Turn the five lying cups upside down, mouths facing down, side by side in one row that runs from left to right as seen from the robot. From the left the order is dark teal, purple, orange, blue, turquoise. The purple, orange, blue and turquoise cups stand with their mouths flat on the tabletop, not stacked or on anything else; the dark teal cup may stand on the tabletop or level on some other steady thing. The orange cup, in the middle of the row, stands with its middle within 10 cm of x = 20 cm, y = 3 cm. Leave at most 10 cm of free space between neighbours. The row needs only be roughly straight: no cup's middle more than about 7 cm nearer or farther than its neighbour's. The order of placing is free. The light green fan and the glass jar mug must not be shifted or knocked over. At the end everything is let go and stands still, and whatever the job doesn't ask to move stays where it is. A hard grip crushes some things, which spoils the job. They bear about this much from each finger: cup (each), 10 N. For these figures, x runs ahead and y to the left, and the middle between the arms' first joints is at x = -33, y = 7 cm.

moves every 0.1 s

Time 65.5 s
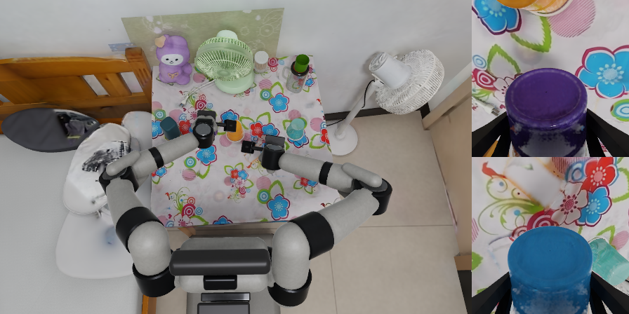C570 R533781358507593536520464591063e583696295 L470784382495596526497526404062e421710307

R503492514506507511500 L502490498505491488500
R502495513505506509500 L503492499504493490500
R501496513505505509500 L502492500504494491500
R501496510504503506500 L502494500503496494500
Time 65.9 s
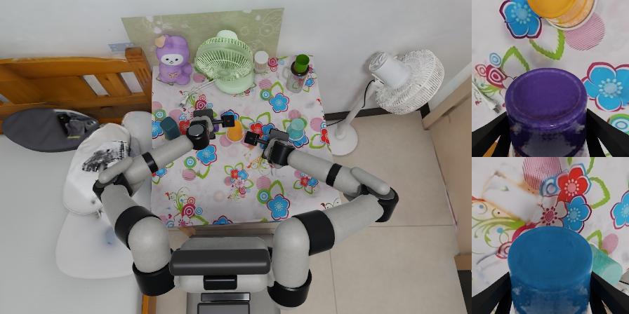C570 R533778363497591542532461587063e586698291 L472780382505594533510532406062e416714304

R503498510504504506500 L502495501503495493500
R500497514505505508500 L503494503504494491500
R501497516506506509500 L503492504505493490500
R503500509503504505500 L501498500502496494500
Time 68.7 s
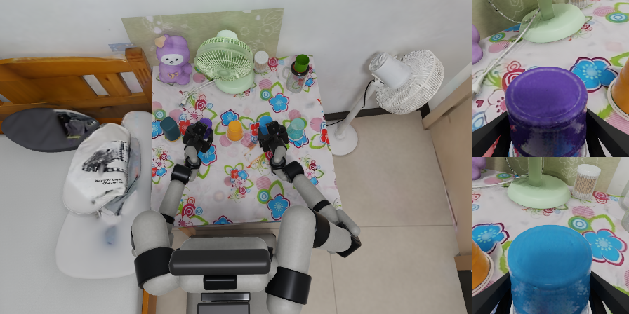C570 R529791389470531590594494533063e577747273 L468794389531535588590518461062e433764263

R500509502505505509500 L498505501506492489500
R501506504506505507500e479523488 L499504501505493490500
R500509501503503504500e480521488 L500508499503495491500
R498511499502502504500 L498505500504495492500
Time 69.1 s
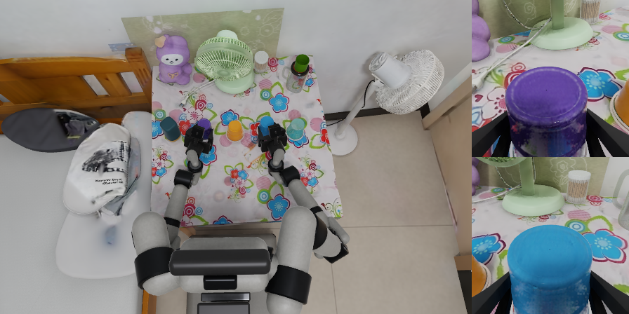C570 R529792390473523594596500527063e571753270 L468795389528526592595509469062e438767261

R499509500502501504500 L498504500503495493500
R502505501 L500504500502497495500
R502504502e489509494 L499503500501498497500
R501505502e487511494 L498503501
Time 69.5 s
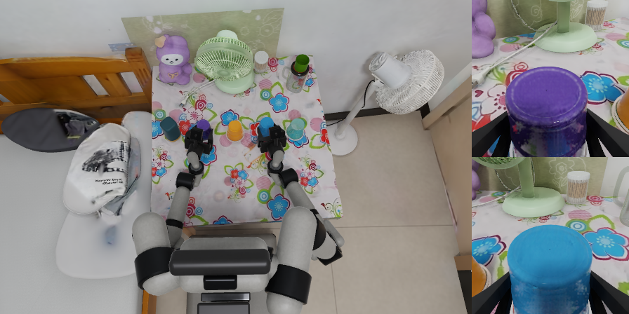C570 R530794390474520594596503526063e568757268 L468797389525521594596504473062e441767260

R499509500 L499504500
R497508499 L499503500501499499500
R500505501 L499503501
R501507500 L499504500
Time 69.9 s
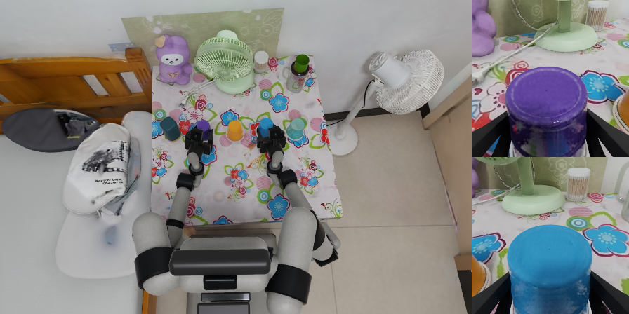C570 R529796390474520594596504526063e565759267 L468798389525521595597503474062e442768261

R500507501e489507496 L498504500
R500506501e488508495 L498503501
R500507500 L499505500
R500506499 L500503500
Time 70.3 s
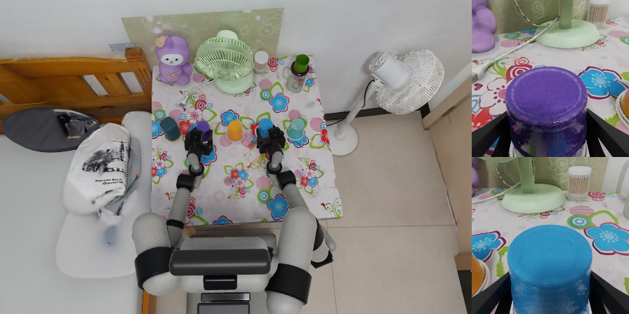C570 R528797390473520594596504526063e562760266 L467799389524521595597503474062e442768261

R500506500 L500501501
R500507500 L500502501
R501506500e493504498 L500502501
R501502500e494503497
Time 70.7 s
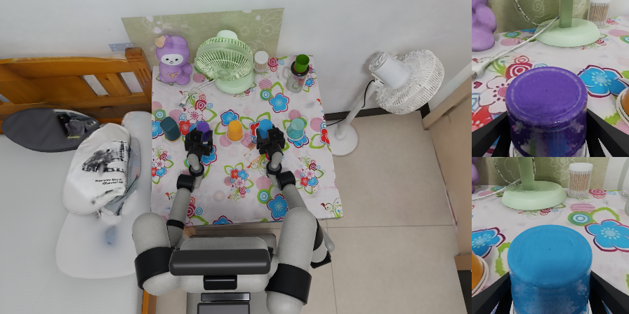C570 R529799390473520594596504526063e561761266 L467800389524521595597503475062e442768261

R501502500
R500503500
R500502500
hold
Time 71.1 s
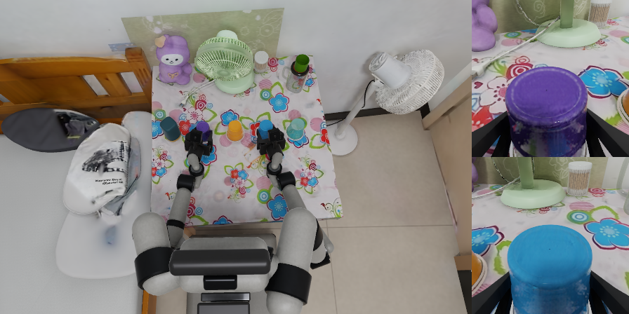C570 R529799390473520594596503526063e560762265 L467800389524520595597502475062e442768261

hold
hold
hold
hold
R500500500500500500528 L500500500500500500528
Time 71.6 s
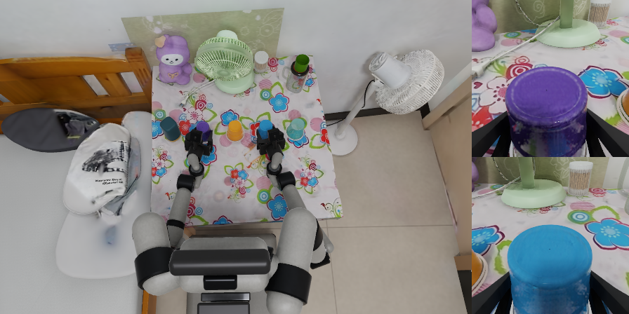C570 R528799390473521594596503527068e561761265 L467800389524520595597502475068e442768260

R500499500500500500528 L500500500500500500528
R503480490500500499517 L497481489500500500517
R506462480 L494463479499500499500
R509457478501501499500e518496472 L494458477
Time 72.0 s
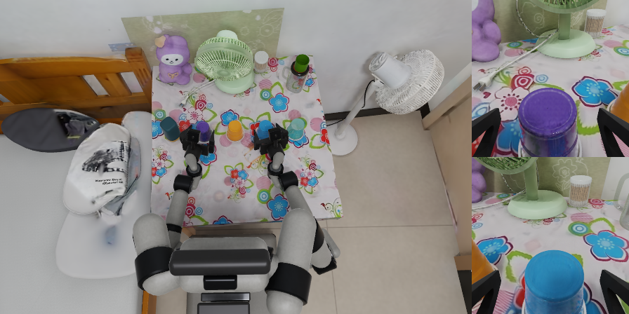C570 R529788386473520594596502527089e565760261 L466789385525519595597502474089e440768255

R509470480499501497500e511498475 L494470479498500497500
R503483482 L495482483498499498500
R501485487 L497485487
R504493493 L499493493
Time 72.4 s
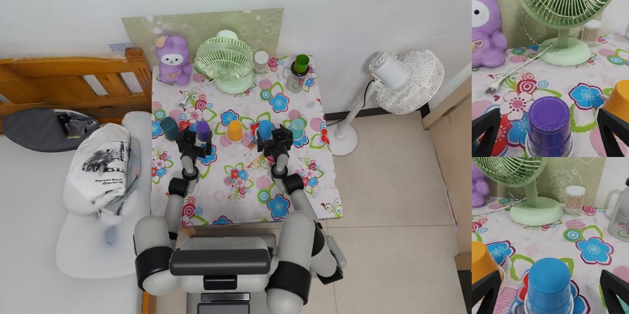C570 R531780381473521594596499527089e568760254 L465781380525520595597500474089e437768250

R501498497e496503495 L499498497
R500502498e494504496 L499502498
R499501498 L499501498
R498499499
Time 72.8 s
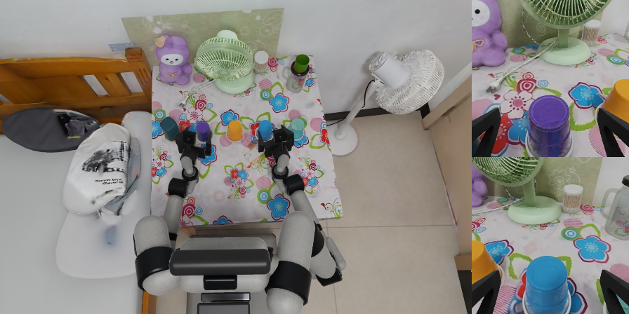C570 R532780380474522594597500526089e568760253 L465781379525521595597500475089e437768249

R498500499
hold
hold
hold
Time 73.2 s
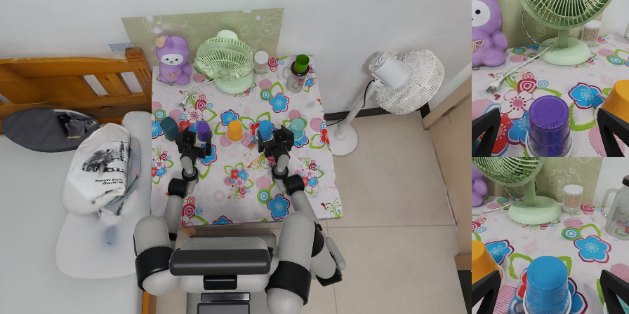C570 R532780380474522594596500526089e568760253 L465781379525521595597500475089e437768249

hold
hold
hold
hold
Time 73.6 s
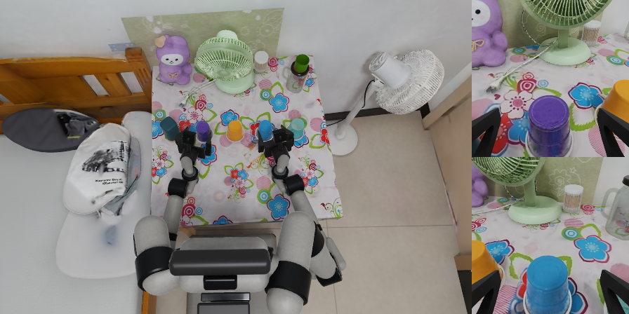C570 R532780380474522594596500526089e568760253 L465781379525521595597500475089e437768249

hold
hold
hold
hold
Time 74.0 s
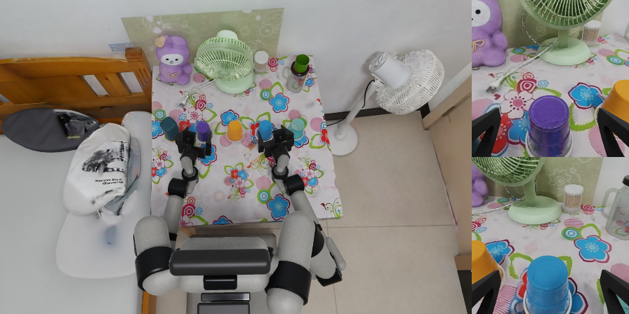C570 R532780380474522594596500526089e568760253 L465781379525521595597500475089e437768249

done
